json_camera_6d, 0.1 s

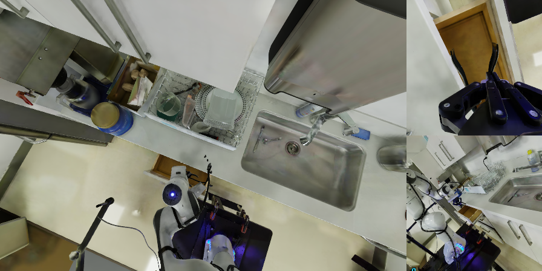R -109 254 843, 0 15 99, -69 72 -11, 6. Camera 929, 0 -16 -99
{"arm": {"position": [-0.109, 0.254, 0.843], "rotation": [0.725, 0.681, -0.106, -0.689, 0.717, -0.109], "gripper": 0.006}}

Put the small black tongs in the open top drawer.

{"arm": {"position": [-0.127, 0.257, 0.855], "rotation": [0.693, 0.711, -0.117, -0.721, 0.685, -0.109], "gripper": 0.000}}
